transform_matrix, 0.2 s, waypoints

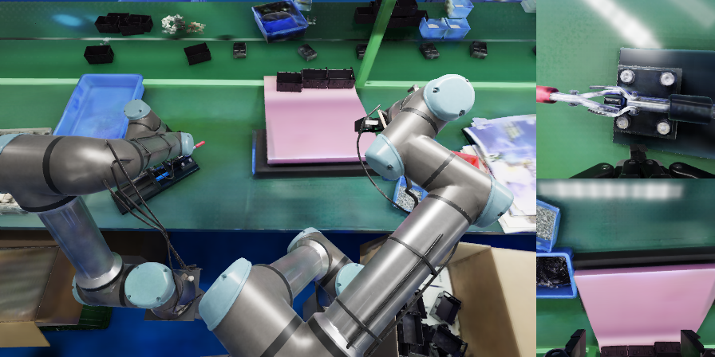R 375 -333 424, 48 3 -88, -1 100 3, 87. L 569 348 40, 15 -16 -98, -66 72 -22, 0. Camera -122 -46 1039, 49 1 -87, 1 -100 0
right matrix: -0.877 -0.007 0.480 0.375 0.008 1.000 0.030 -0.333 -0.480 0.030 -0.877 0.424; gripper: 0.087
left matrix: -0.734 -0.663 0.146 0.569 -0.679 0.717 -0.159 0.348 0.001 -0.216 -0.976 0.040; gripper: 0.000

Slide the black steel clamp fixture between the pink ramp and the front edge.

left matrix: -0.781 -0.610 0.134 0.560 -0.624 0.762 -0.171 0.338 0.002 -0.218 -0.976 0.040
